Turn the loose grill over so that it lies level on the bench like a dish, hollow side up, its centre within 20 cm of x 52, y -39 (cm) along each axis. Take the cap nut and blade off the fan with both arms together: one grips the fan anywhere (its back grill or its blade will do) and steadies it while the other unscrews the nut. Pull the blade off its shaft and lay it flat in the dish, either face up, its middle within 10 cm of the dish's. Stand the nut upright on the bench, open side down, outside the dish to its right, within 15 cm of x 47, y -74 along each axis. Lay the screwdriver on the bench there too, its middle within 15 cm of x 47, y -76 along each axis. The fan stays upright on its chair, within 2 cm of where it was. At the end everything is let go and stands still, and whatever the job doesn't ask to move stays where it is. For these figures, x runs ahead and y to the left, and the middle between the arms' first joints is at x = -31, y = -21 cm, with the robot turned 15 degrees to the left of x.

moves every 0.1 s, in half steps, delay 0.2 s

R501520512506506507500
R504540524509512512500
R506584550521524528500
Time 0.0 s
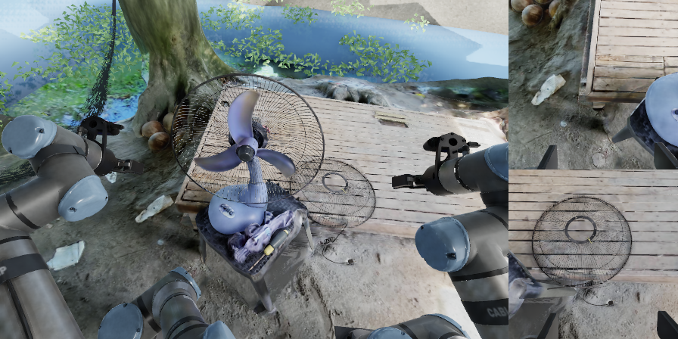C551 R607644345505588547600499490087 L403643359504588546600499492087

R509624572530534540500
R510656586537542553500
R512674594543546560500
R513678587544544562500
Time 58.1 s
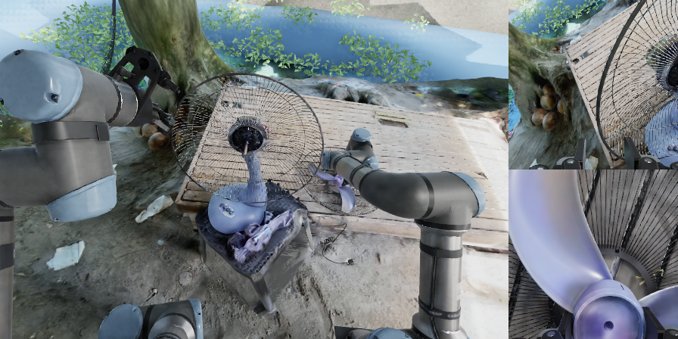C551 R610756434500600500520500402064 L442592362507568573578542453039

R501504498
R501504498
R501504498
R501502498500500500523
R501500498500500500523
R501500498500500500523
R501498498500500500523
R501480498500500500514
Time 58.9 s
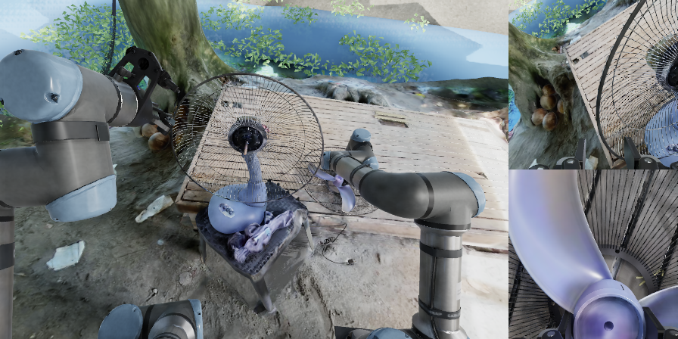C551 R610756434500600500520500402069 L442592362507568573578542453039

R500462498
R501420496
R501380496
R507344480
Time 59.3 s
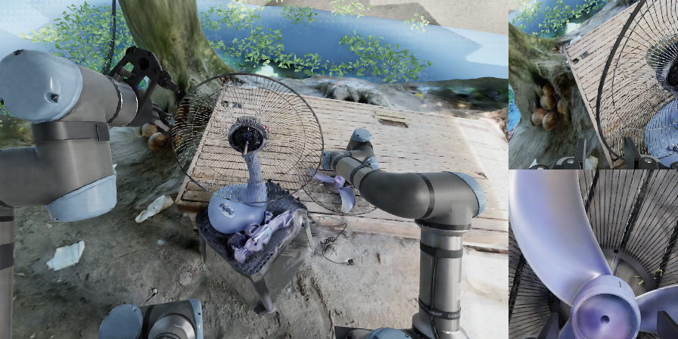C551 R610755433500600499520499402087 L442592362507568573578542453039

R512320462
R517312442
R522310429
R521340431
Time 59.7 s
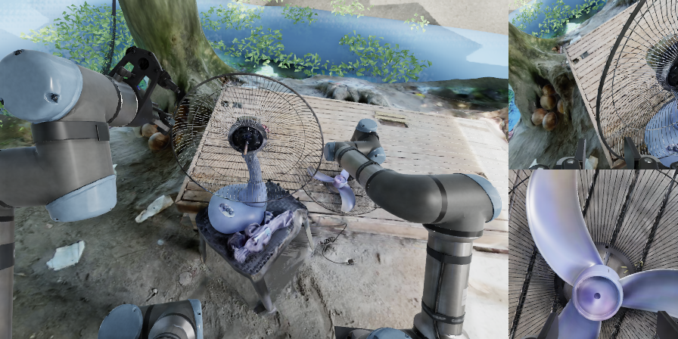C551 R611736431500600500520500402087 L442592362507568573578542453039

R519370440
R513414458
R508446473
R505470485
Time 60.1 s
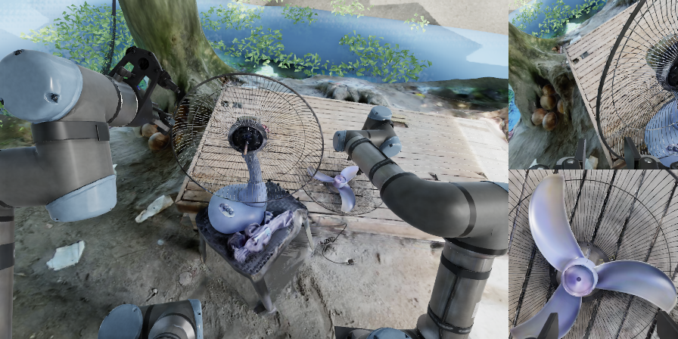C551 R613719424500600500520500402087 L442592362507568573578542453039

R502484491
R501492496
R501494496
R501496498
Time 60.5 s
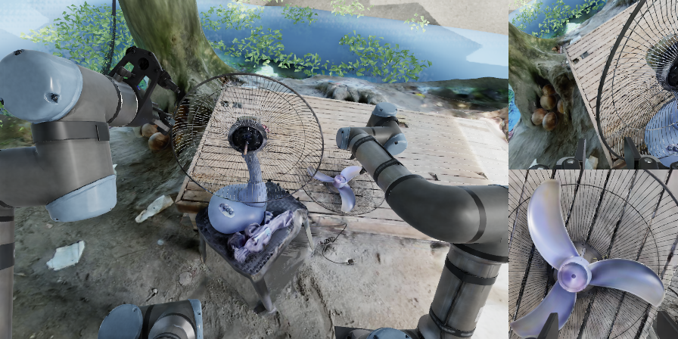C551 R614715422500600500520500402087 L442592362507568573578542453039

hold
hold
hold
hold
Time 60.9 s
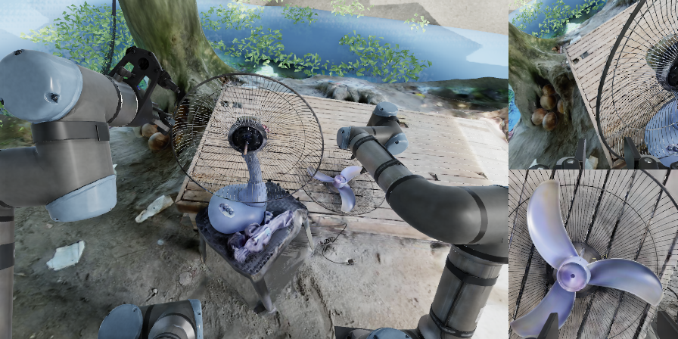C551 R614714421500600500520500402087 L442592362507568573578542453039

hold
hold
hold
hold
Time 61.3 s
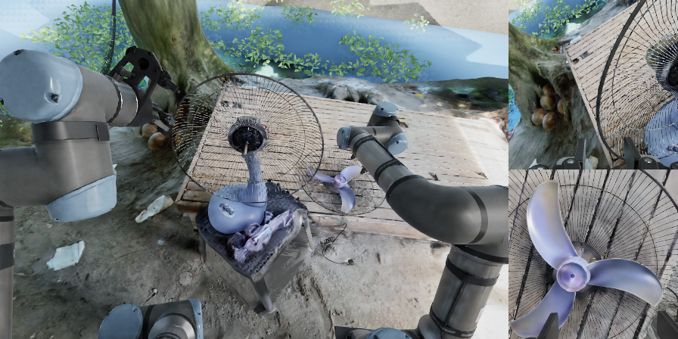C551 R614714421500600500520500402087 L442592362507568573578542453039

hold
hold
hold
hold
